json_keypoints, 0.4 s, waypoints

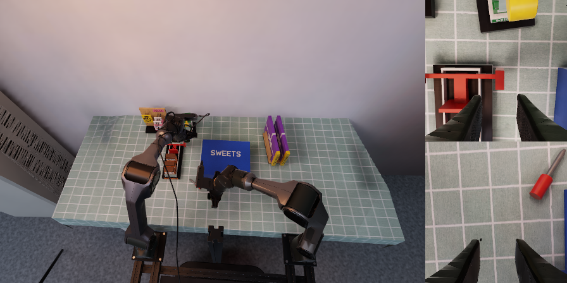R 188 56 80, 1 30 -95, 100 -7 -1, 28. L 433 190 108, 25 0 -97, 0 -100 0, 27. Camera -126 20 1053, 50 3 -86, 2 -100 -2
{"right": {"points": [186.3, 19.4, 194.8, 163.8, 57.2, 80.5, 212.1, 53.8, 80.2]}, "left": {"points": [403.7, 189.5, 224.4, 433.1, 166.2, 108.0, 433.2, 213.3, 108.1]}}

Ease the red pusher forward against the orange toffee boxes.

{"right": {"points": [182.5, 34.5, 191.5, 183.5, 84.8, 79.8, 226.7, 61.6, 80.5]}, "left": {"points": [417.8, 188.1, 169.7, 448.5, 164.6, 53.8, 448.7, 210.7, 53.7]}}
